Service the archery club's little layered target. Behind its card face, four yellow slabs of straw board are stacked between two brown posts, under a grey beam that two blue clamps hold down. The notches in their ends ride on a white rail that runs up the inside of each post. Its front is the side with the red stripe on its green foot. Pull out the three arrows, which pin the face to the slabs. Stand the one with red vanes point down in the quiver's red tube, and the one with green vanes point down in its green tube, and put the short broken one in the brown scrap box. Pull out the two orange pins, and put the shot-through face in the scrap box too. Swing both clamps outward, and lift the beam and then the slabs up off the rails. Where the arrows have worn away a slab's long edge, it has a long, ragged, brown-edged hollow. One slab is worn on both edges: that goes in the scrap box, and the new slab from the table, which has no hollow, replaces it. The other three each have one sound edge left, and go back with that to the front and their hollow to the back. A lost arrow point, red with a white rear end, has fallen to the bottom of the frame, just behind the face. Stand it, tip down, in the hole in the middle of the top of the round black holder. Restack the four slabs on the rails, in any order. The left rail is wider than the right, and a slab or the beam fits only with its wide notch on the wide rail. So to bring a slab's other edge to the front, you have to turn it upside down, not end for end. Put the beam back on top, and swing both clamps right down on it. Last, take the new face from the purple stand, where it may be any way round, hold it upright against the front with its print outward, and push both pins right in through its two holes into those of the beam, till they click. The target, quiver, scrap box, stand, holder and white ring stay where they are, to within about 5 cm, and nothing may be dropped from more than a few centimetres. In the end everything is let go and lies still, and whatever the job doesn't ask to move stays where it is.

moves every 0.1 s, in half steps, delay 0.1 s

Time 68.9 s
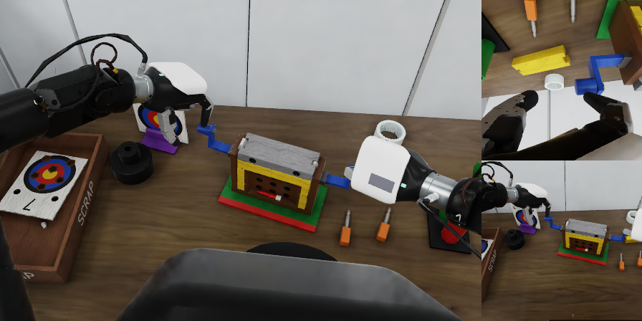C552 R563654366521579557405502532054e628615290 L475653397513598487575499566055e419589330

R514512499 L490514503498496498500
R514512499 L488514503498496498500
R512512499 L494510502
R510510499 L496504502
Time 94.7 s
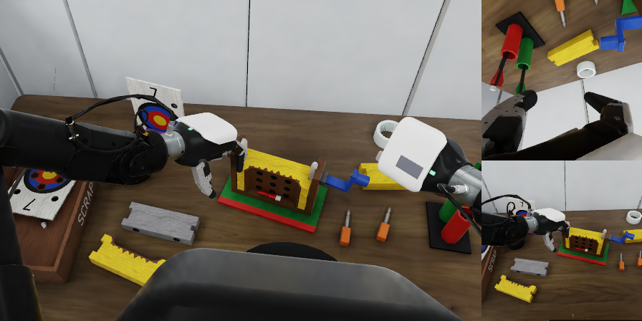C552 R572639358535580548417502556056e631604285 L493664376528594481570494571060e426585331

L570480538
L556482525500500496500
L555488521498498496500
L563492522494494494500
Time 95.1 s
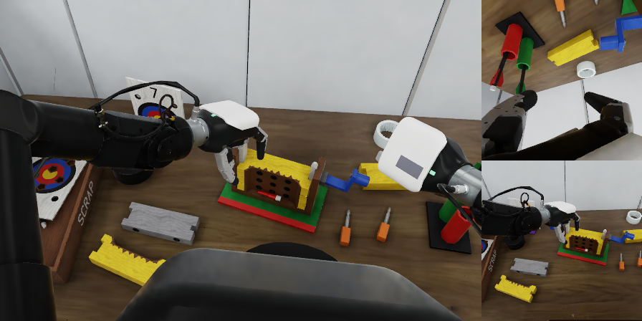C552 R572639358535580548417502556056e631604285 L503662381530593481569493572060e433586334

L570494528494494496500
L557492519
L549496513496496496500
L543502509492494496500
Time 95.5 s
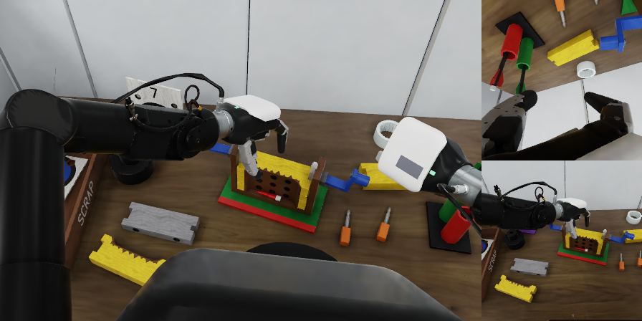C552 R572639358535580548417502556056e631604285 L514661384533592477566494575061e442588337

L539504510492494498500
L534504506494496498500
L530504502496496498500
L524502505496496498500
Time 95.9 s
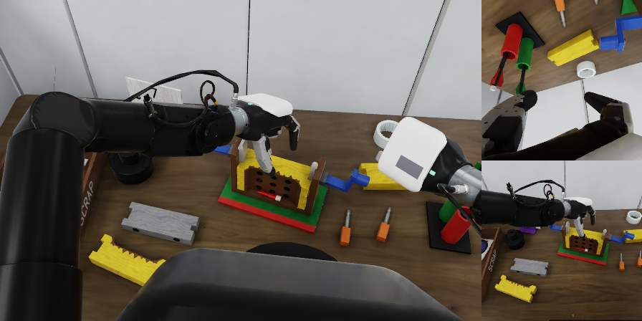C552 R572639358535580548417502556056e631604285 L520662386535590475563497577061e447590338

L520502503
L518502503496498498500
L516502503e524498501
L516502503496498498500e524496501
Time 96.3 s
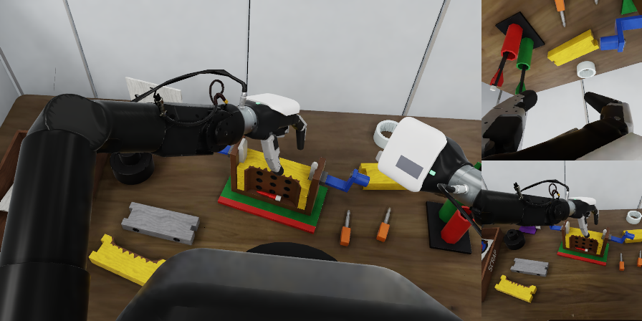C552 R572639358535580548417502556056e631604285 L524662387537589474562498579061e451591338

L510502501
L508498502
L504498502
L504498500
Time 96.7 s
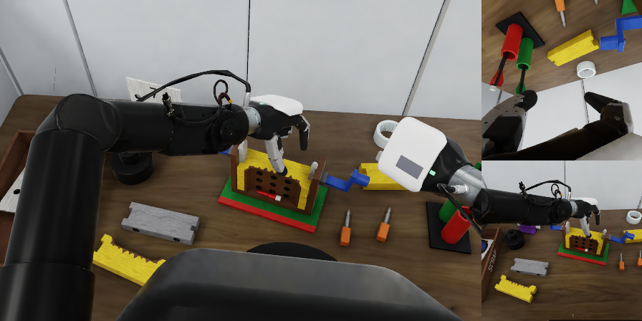C552 R572639358535580548417502556056e631604285 L525663387537589473561499579061e453591338

L504498500
hold
hold
hold
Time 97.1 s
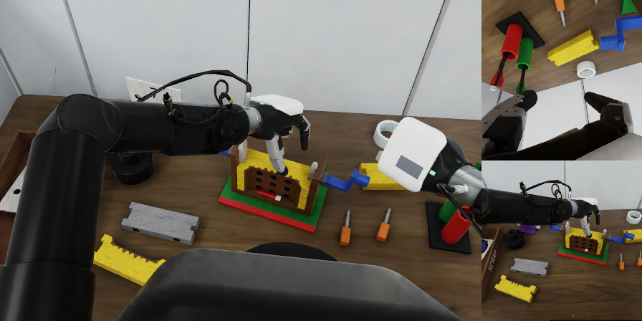C552 R572639358535580548417502556056e631604285 L525663387537589473561498579061e453592338

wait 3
L498518498
L500532496
L500540496
L498538494
L498526496
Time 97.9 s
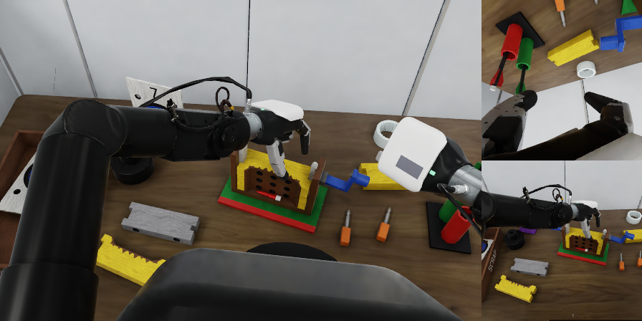C552 R572639358535580548417502556057e631604285 L526667387538589473561498579061e454594339

L498520500
L498518500
L498520500
L498522498
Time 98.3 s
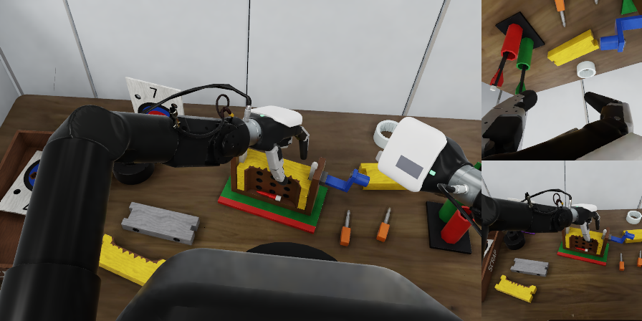C552 R572639358535580548417502556057e631604285 L526670387538588473561498579061e454597339

L498520500
L498516500
L498510500
L500506500
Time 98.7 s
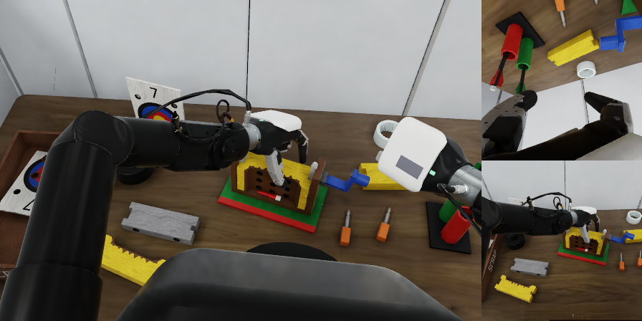C552 R572639358535580548417502556057e631604285 L525673387538588472561499579061e455599339

hold
hold
hold
hold
hold
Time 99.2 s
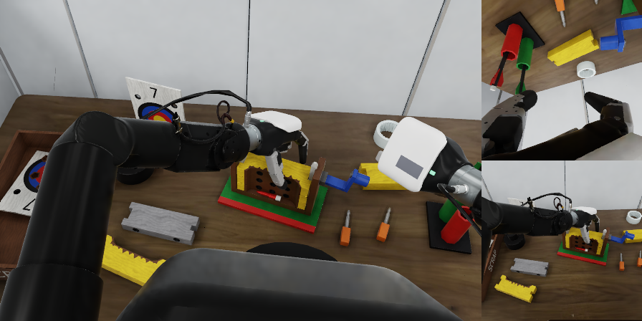C552 R572639358535580548417502556057e631604285 L526674387537589473561499579061e455599339

L500500500498500500460
L500500500498500500460
L498500500500500500483
L500500500500500500484
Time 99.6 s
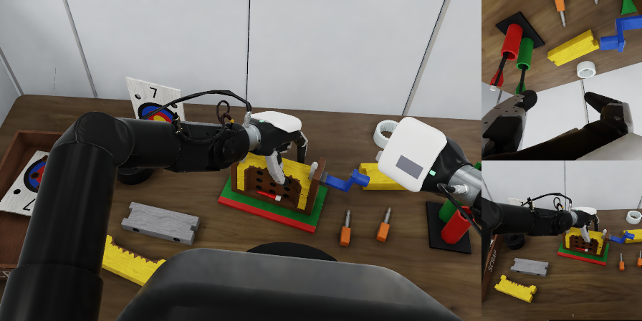C552 R572639358535580548417502556057e631604285 L525674387537589472561499579047e455599339

L500500500500500500484
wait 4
R500500500500500500508 L498476500
R500500500500500500508 L500450500
R500500500500500500506 L502432500
L504422500
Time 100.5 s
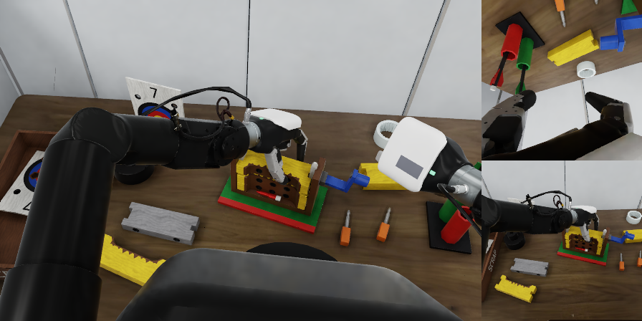C552 R572639358535580548417502556059e631604285 L525670386536589472561500579047e454596339

L504422500
L504422500
L506428496496498492490
L507432490493496484490
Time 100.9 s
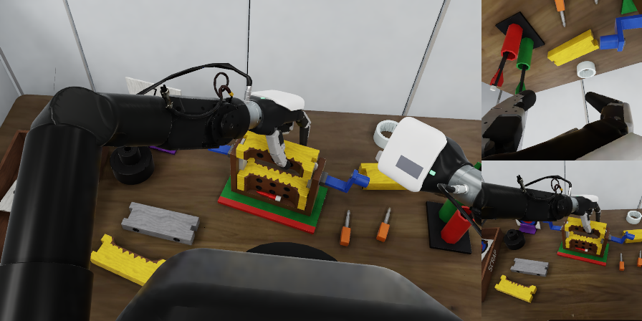C552 R572639358535580548417502556059e631604285 L525658386537588471561500579047e452588338

L509446477486494475490
L510456469480492467490
R474502498493496514500 L510460461476494463490
R450504497486492529500 L505468454474496462490
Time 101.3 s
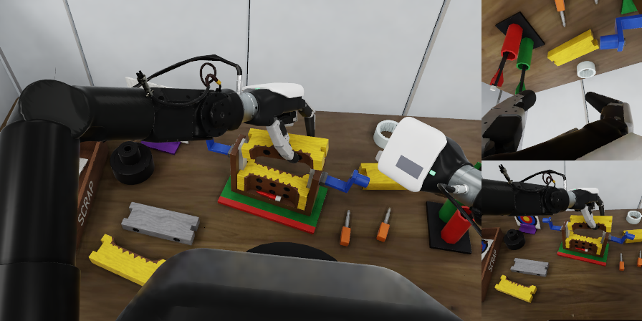C552 R572639358533582547417502556059e631604285 L528649381552577465558498582047e446585337

R438500500486490537500 L498464438473500456490
R438498502486492539500 L491462424473504452490
R434500498483492543500 L478462407475510445490
R428500496479490545500 L470462400479512443490
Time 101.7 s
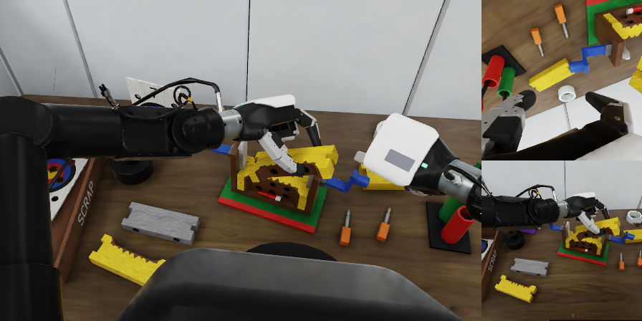C552 R561640357513591540415489551059e630606287 L529644370569556454558496581047e436590336

R422498495475490552500 L456466395489512445490
R417496493473488556500e479560525 L449468393499510446490e399610454
R413496487471486558500e475570524 L444470397513502445490e400630438
R413496485472488560500 L438470404518494441490
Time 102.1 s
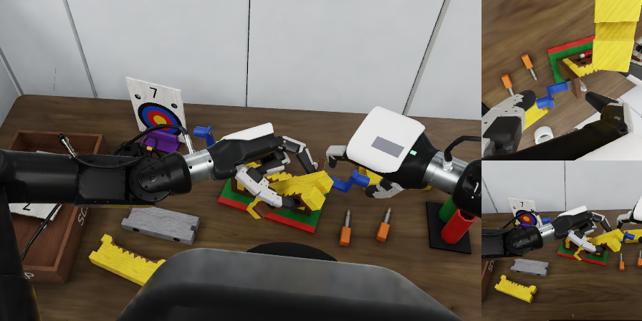C552 R546638355478595524418469548059e627613292 L523637350578527444562479576047e419604330

R415494485470488560500 L431472424523482443490
R417494483468488560500 L430476440525476446490e440630409
R419492483468488560500 L430476464527468454490e450624403
R421490483468488560500 L427478480525460456490
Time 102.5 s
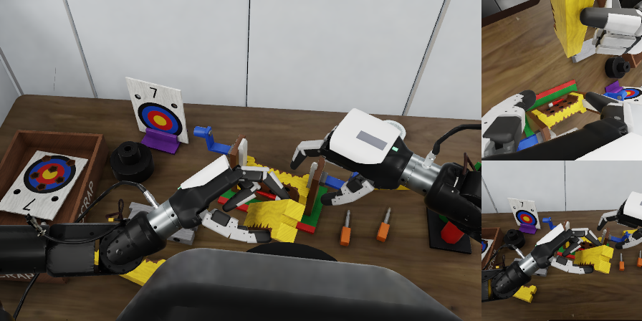C552 R528636351436577499433446551060e621628296 L511630334590507456539440570047e404629315

R425488481467488558500 L432480496522456467490
R429488480467488558500 L438480504519456475490
R435488482469488554500 L445480511515458483490
R441488484471490550500 L449480513511460487490e488548435
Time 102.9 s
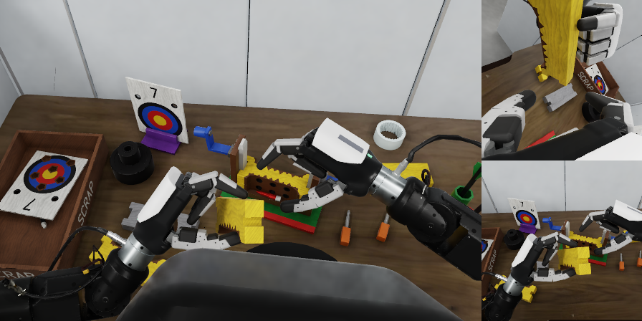C552 R514633347413545479452435559060e611643299 L499627334598494483506423564047e398643300

R451488485475492544500 L451480515509460491490e492548432
R455488487476492540500e437572488 L449478517507460492490
R459488488476492538500e435570486 L467484510504476494490
R459488488476492538500 L486490501500492496490e506528468
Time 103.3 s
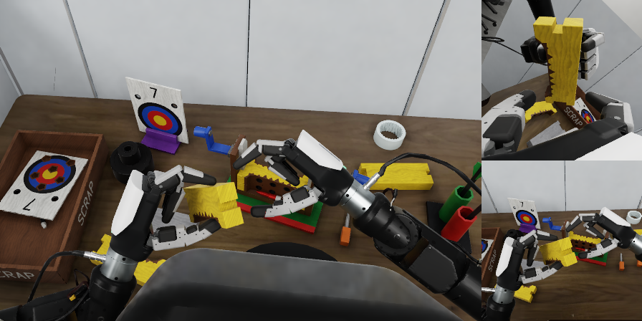C552 R504630345406514468467434568060e600655299 L489624337599490508488419558047e397650290

R475496489485496523500 L498494496e507524478
R490500497495500510500 L498494498
L498496498
L500494498
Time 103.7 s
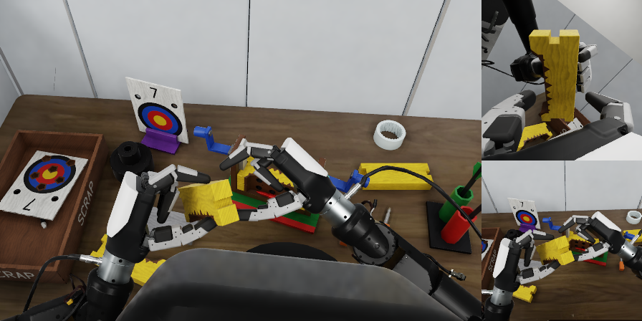C552 R500629343407500465473436572060e593662297 L488623337599490510486420558047e397653287

L500496498
hold
hold
hold
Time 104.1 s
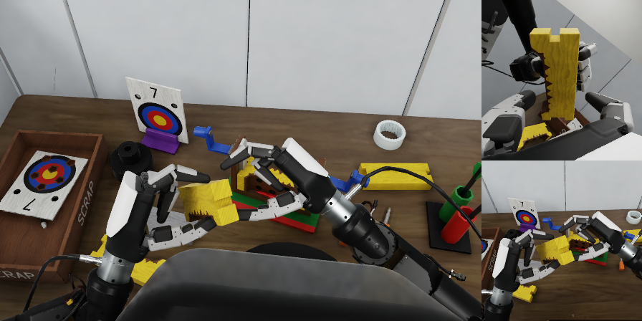C552 R500629343406499465473436572060e593662297 L488623337599489510485420558047e397653287

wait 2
R482502497
R466504494502498504500
R468504494
R470508494
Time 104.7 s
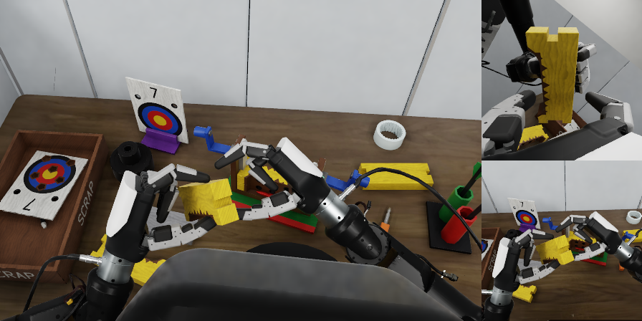C552 R497629343406498465475435572060e590663298 L488622337599489510485420558047e397653287

R474506494
R476506493
R482506495e482514495
R486506497e482514493
